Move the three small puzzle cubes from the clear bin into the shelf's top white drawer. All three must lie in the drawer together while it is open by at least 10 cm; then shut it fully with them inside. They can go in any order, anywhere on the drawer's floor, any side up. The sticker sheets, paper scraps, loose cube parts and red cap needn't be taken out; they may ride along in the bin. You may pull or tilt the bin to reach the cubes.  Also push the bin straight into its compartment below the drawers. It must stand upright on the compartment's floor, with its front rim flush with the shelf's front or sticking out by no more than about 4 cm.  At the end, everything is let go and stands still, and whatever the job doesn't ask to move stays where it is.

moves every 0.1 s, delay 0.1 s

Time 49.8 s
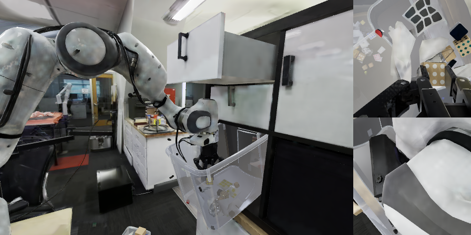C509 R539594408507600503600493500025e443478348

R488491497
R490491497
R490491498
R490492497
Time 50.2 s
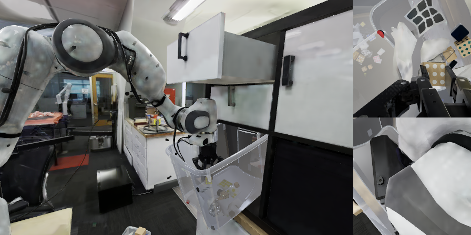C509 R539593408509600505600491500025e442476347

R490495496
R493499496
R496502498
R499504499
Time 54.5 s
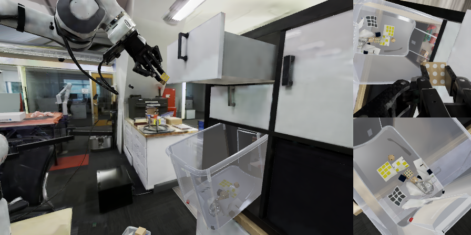C509 R486478397560570539541431560025e360465297

R504410494476483491490
R513413498476483492490
R526422504476483494490
R535430508476484495490
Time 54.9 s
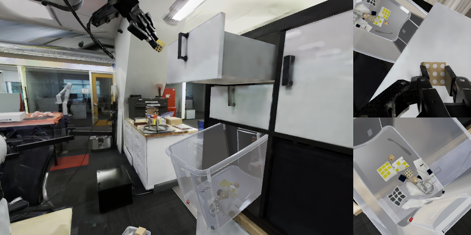C509 R484451395560571536521443579025e367462300

R550443514476483495490
R560453518476482495490
R575473523475480496490
R586488526474479497490
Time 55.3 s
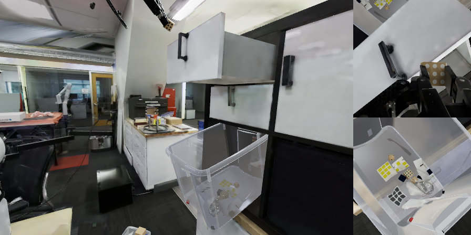C509 R496437398557576532501460592025e384457312

R594508529475479498490
R597521531477478499490
R594535532480478500490
R590542530482479500490
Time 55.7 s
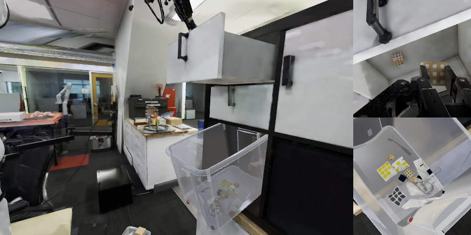C509 R522443406551582526479483596025e407457329

R582548524485481499490
R577552519487483499490
R565551513491486499490
R557548509494489499490
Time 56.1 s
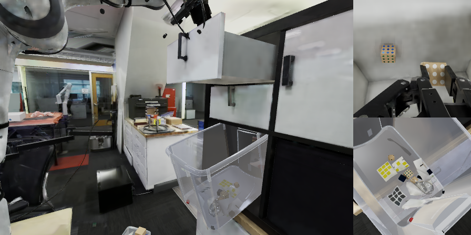C509 R543462414544587523460496592025e425464341

R546541505497492497490
R538535503498495496490
R527527500500497496490
R518522498500498497490
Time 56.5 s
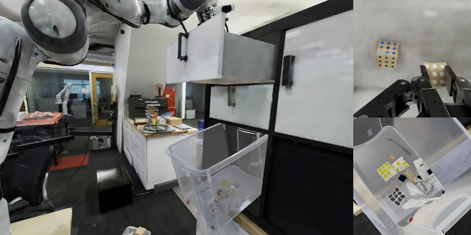C509 R555475417544587523454500589025e433469345

R510513496
R505506494
R503501493501500499519
R502499493501500499519
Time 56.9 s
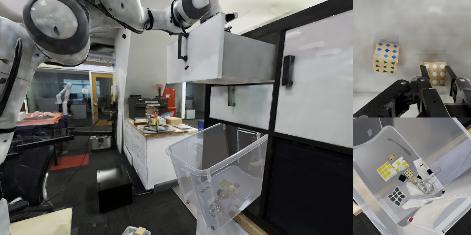C509 R557478418545586524453500588025e433469345

R502499493501500499519
R502499493501500499511
R500500493
R499500495
